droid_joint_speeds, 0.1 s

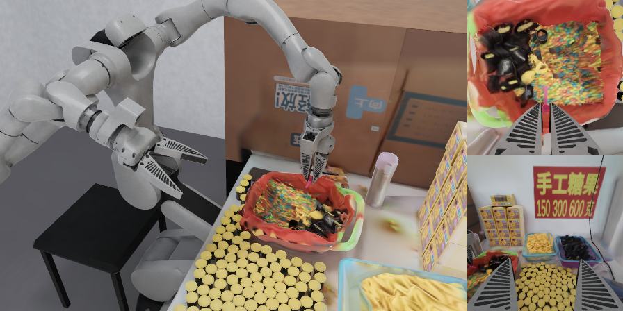R joints -130 -28 99 -168 135 -63 -39, 350 -332 378, 92 1 -38, 0 -100 -1, 119. L joints -35 1 149 -69 -70 21 -57, 570 75 133, -1 0 -100, -99 17 1, 14. Camera 670 -939 896, -28 78 -56, 94 34 0

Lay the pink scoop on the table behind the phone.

[0.00, 0.00, 0.00, 0.00, 0.00, 0.00, 0.00, 0.01, 0.01, -0.01, 0.00, 0.01, 0.00, 0.00, 0.00, 0.93]
